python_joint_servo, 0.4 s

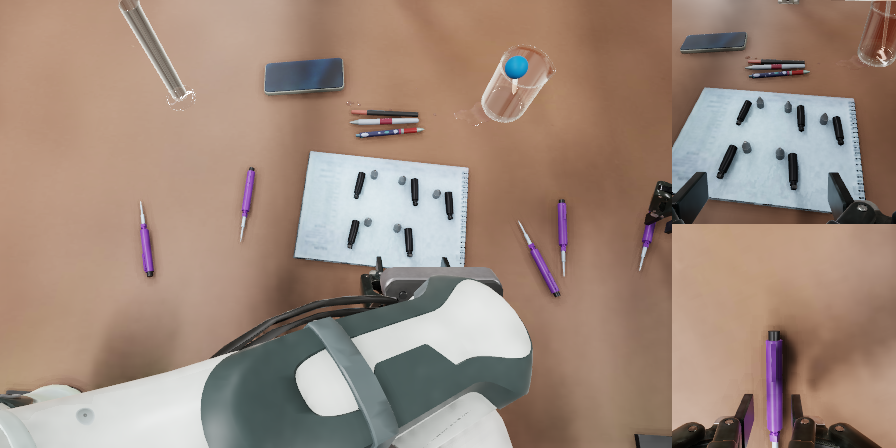R joints 1 6 6 -155 -4 161 31, 402 -468 40, 0 0 -100, -36 -93 0, 31. L joints -98 21 20 -122 61 129 -128, 272 -9 149, 76 4 -64, 6 -100 0, 88. Camera 111 90 748, 33 2 -94, 6 -100 0
right.servo_j([0.020, 0.106, 0.110, -2.709, -0.063, 2.817, 0.544])
right.gripper.move(0.031)
left.servo_j([-1.714, 0.369, 0.348, -2.122, 1.063, 2.256, -2.235])
left.gripper.move(0.088)

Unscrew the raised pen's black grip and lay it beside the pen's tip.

right.servo_j([0.013, -0.030, 0.128, -2.719, -0.001, 2.689, 0.497])
right.gripper.move(0.088)
left.servo_j([-1.735, 0.323, 0.332, -2.157, 1.055, 2.218, -2.246])
